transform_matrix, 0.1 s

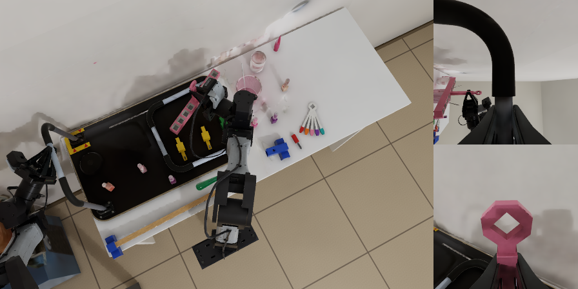R 447 -369 211, 87 48 -11, 49 -87 1, 14. L 449 80 256, 54 -81 22, 1 26 96, 15. Camera 15 -224 1249, 23 -12 -97, -45 -89 0
right matrix: 0.091 0.488 0.868 0.447 0.062 -0.873 0.484 -0.369 0.994 0.010 -0.110 0.211; gripper: 0.014
left matrix: 0.839 0.005 0.544 0.449 0.524 0.264 -0.810 0.080 -0.148 0.964 0.219 0.256; gripper: 0.015

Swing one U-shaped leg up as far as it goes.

right matrix: 0.095 0.534 0.840 0.450 0.062 -0.845 0.531 -0.317 0.994 0.002 -0.114 0.203; gripper: 0.000
left gripper: 0.000
